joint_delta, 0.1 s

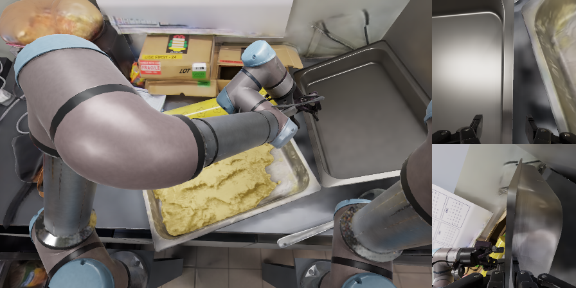R joints -14 -102 133 -54 -46 84, 280 -475 231, 83 48 -29, -4 -46 -89, 11. L joints 42 -54 94 -155 -124 -58, 487 -263 119, -16 -64 -75, -11 77 -63, 57. Camera 81 2 769, 43 4 -90, 4 -100 -3

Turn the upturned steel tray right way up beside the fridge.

R500500500500500500489 L503501504497499503499
